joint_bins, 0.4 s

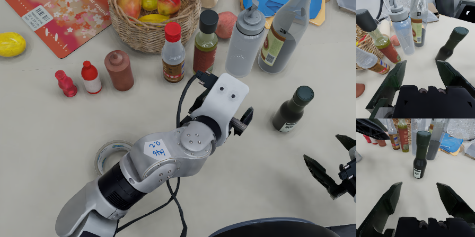R joints -2 -100 55 -22 73 -41 -4, 245 -221 81, 83 35 -43, 39 -92 0, 69. L joints -64 25 -37 -10 -68 57 31, 343 -72 124, 65 -58 -50, -68 -73 -4, 59. Camera 99 58 668, 37 -4 -93, -12 -99 0

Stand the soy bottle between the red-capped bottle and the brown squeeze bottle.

128 128 128 128 128 128 128 218 108 111 117 145 128 133 109 185
